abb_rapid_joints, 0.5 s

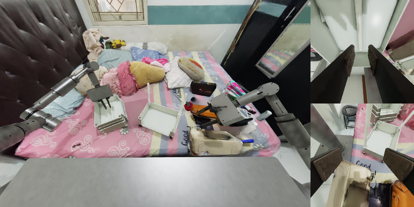R joints 99 -70 -78 -108 90 96 -62, 387 -270 292, -4 71 -70, 100 5 0, 77. L joints 39 82 -76 -56 -61 110 -50, 575 362 172, -36 -22 -91, 38 -92 7, 25. Torso joints 21. Base. Head 0 49. Camera 82 -2 774, 66 -1 -75, -1 -100 0
T_ROB_R: MoveAbsJ [98.8,-70.4,-77.6,-108.1,89.9,96.4,-61.8], vmax, fine, tool0;
T_ROB_R: g_MoveTo 76.8;
T_ROB_L: MoveAbsJ [38.7,82.4,-76.3,-55.8,-60.6,109.5,-50.1], vmax, fine, tool0;
T_ROB_L: g_MoveTo 24.6;
Set_torso [21.0];
Set_base [0.0,0.0,0.0];
Set_head [0.0,48.7];

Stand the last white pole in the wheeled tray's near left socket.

T_ROB_R: g_MoveTo 77.9;
T_ROB_L: MoveAbsJ [39.2,83.5,-77.5,-55.1,-58.5,109.4,-49.5], vmax, fine, tool0;
T_ROB_L: g_MoveTo 24.3;
Set_head [0.0,48.6];
